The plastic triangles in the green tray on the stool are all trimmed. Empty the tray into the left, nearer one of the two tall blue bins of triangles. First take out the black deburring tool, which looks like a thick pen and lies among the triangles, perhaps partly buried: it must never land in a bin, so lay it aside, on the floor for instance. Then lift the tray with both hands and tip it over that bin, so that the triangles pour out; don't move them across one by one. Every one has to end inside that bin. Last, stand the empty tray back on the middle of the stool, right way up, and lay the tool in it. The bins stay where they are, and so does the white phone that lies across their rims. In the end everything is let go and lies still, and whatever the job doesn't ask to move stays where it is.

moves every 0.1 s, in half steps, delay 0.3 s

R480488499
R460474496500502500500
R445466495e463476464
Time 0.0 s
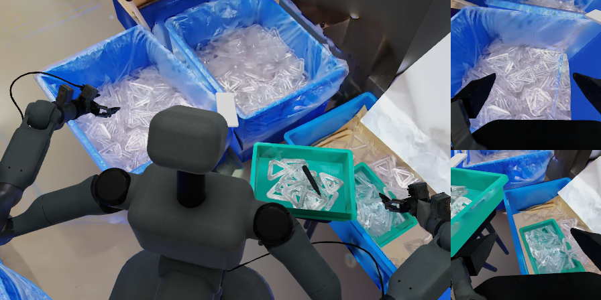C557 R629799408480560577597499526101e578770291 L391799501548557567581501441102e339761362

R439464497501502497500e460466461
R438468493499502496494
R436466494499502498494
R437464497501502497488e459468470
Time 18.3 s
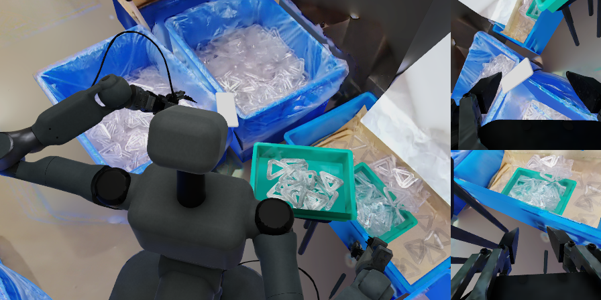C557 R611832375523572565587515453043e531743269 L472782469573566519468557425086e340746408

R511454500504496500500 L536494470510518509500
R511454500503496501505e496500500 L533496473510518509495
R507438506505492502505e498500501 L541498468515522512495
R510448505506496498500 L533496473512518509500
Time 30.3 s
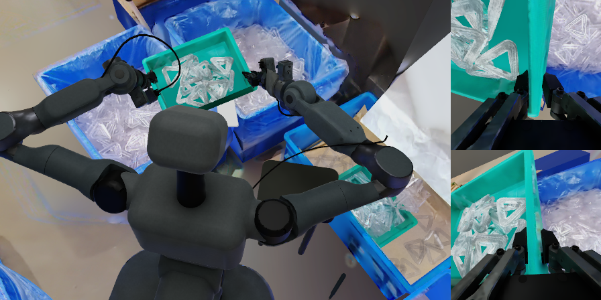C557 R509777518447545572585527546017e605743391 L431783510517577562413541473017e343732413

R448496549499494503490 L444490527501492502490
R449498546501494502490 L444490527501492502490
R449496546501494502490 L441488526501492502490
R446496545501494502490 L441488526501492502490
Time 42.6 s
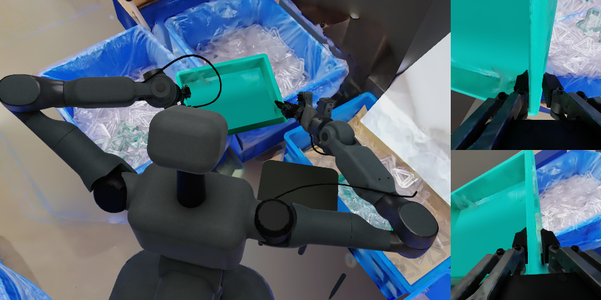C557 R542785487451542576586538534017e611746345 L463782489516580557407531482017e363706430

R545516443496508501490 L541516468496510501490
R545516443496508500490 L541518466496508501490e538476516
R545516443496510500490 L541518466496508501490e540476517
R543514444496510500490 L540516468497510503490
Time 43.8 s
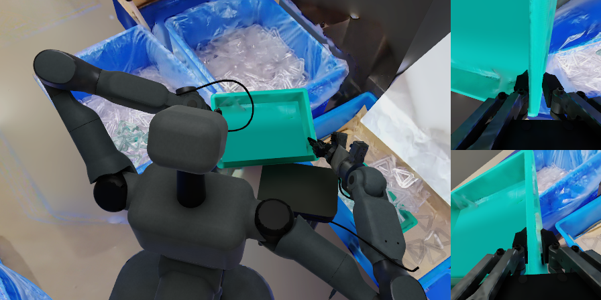C557 R570792451465548581590540515017e591747299 L492789467525585547404529498017e388695443

R540508441495508498490e451476458 L540518464494508500490
R541508438493508498490e449474461 L542518463494508500490
R541506438493508498490 L542518463494508500490
R541504438493508498490 L542518463494510500490
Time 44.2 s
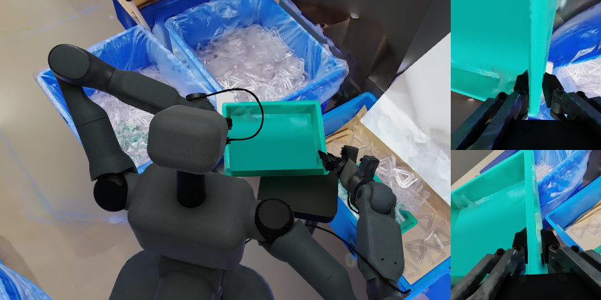C557 R577794438471551581591540508017e580745289 L500792460528586542405530502017e397695447

R541504438491508499490 L542518463491510499490e541496508
R539504439491508499490 L539518462491508499490e541496506
R539502437490508497490 L541520461493508498490
R538504435489508498490 L541524460491508499490
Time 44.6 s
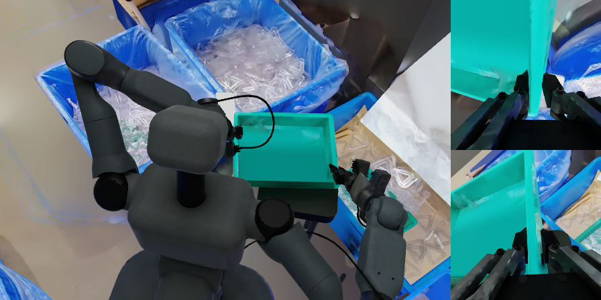C557 R585795426476556579592540500017e570741282 L510795451531588535405531506017e407695450

R538504435489508498490 L541524460489508500490
R531512444489508498490 L533534462489508498490
R524520455489506498490e480470497 L524540468489506498490
R517522464491502499490e489474500 L516540473489504500490
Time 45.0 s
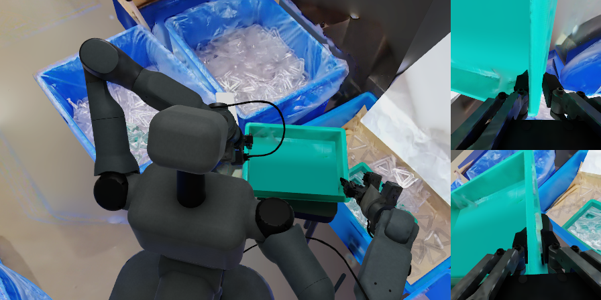C557 R592796413481561577592538492017e561737278 L518798443534590528406532510017e415696452

R515516471493502498490 L513532478492502501490
R511514477493502498490 L509526484494502500490
R504514488494500500490 L501526491
R499516496 L495524498496500501490
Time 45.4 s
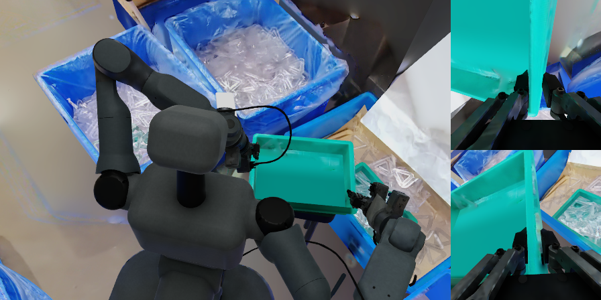C557 R596799405484566573592536487017e557733276 L523805437536591521407534510017e420701456

R497514499 L492522501
R496512500496500501490 L492520501
R496510501 L492518501498500501490
R496512501 L491518499
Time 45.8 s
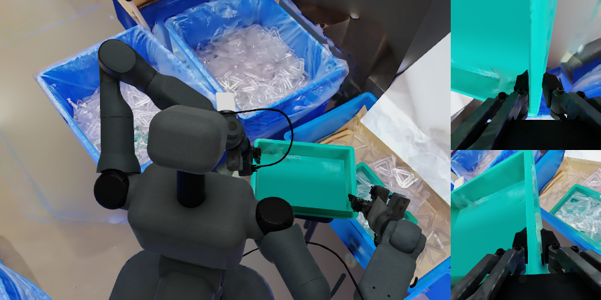C557 R597801404485568571592536485017e557732276 L524808436536592518407534510017e422703457

R497512499497498499490 L491518499
R498508501 L494516500498502501490
R498506501 L494512500
R500506500 L494508500
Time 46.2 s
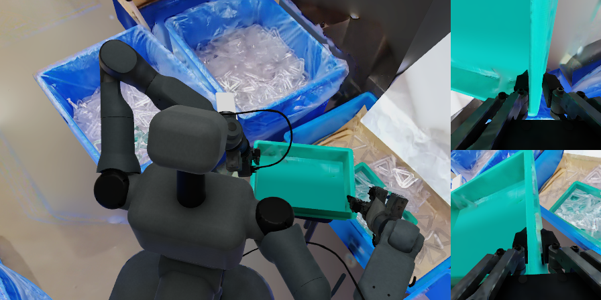C557 R596804404485569570592536485017e558732277 L523810436536592518407535509017e422704458

R500504500 L494506500
R499504498 L494506500
R499506498 L496508500
R499504498 L496506500
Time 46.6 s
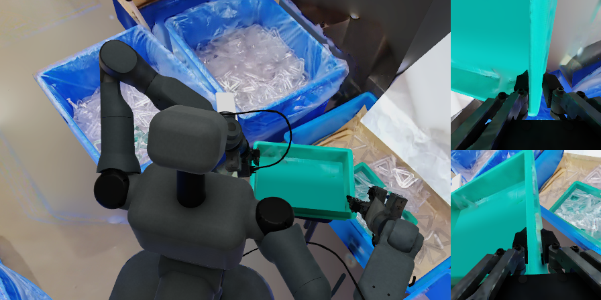C557 R596804404485569570592536485017e558732277 L523811436536592517407535509017e421705458

R499504498 L496506500
R499504498 L496504500
R499504498 L496504500
R499504498 L496506500
R499504498 L496504500
R499504498 L496504500
R499504498 L496504500
R499504498 L496504500
R499504498 L496504500
R499504498498500501528 L496504500498500501530
R499504498498500501528 L496504500498500501530
R497502499498500501524 L497504499500498500525
R498500501501500502507 L501498497500500500508
L503498497
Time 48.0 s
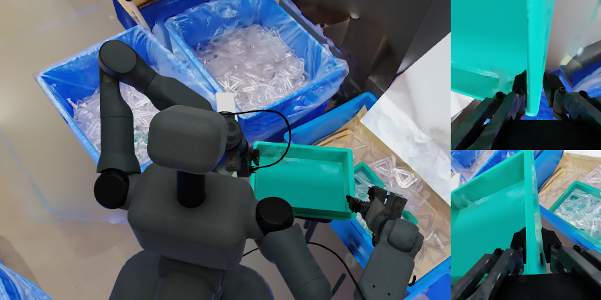C557 R596804404485570570592535485029e558732277 L523812436536592516407535509029e421705458

hold
hold
hold
R502480482 L499482492
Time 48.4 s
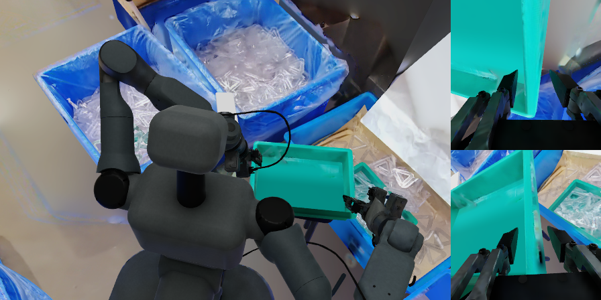C557 R596805404485570570592536485044e558732277 L522812436535592516406534509045e421705458

R504464464501500497500 L494464485
R520458446502502495500 L483440487
R527456441502502495500 L468428493
R542468446504504492500 L459434509
R550480456505506490500e468520488 L454446521
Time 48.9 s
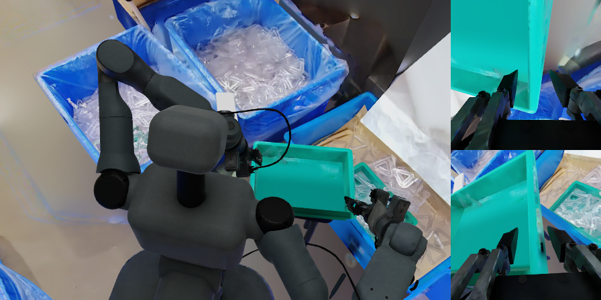C557 R596799398484569571593535486044e552730275 L520806434535592516406534509045e417702456

R536490472504506492500e479526489 L468468518
R541498472505508492500 L468472518
R551508464506510487500 L456472525
R548526457502514489500 L452466532
